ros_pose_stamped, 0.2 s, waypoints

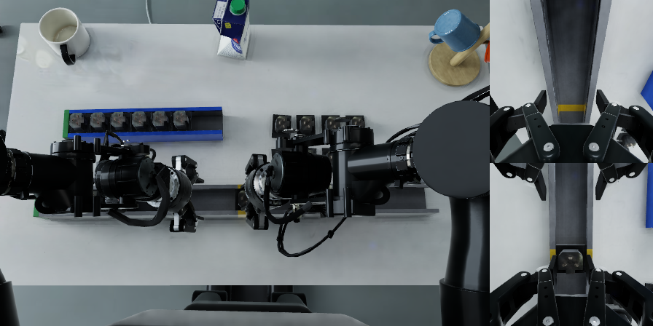R 273 -15 76, 0 26 -97, 100 -1 0, 41. L 273 82 55, 0 -31 -95, 100 -1 0, 73. Camera 149 -1 904, 23 -1 -97, -1 -100 1
right_pose: {position: {x: 0.2728, y: -0.0154, z: 0.0763}, orientation: {x: -0.704, y: -0.699, z: -0.093, w: 0.091}}
right_gripper: {position: 0.0411}
left_pose: {position: {x: 0.2729, y: 0.0820, z: 0.0551}, orientation: {x: 0.701, y: 0.695, z: -0.112, w: 0.110}}
left_gripper: {position: 0.0734}

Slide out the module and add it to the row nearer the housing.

right_pose: {position: {x: 0.2724, y: -0.0154, z: 0.0763}, orientation: {x: -0.704, y: -0.699, z: -0.093, w: 0.091}}
right_gripper: {position: 0.0276}
left_pose: {position: {x: 0.2728, y: 0.0819, z: 0.0551}, orientation: {x: 0.702, y: 0.695, z: -0.111, w: 0.110}}
left_gripper: {position: 0.0594}
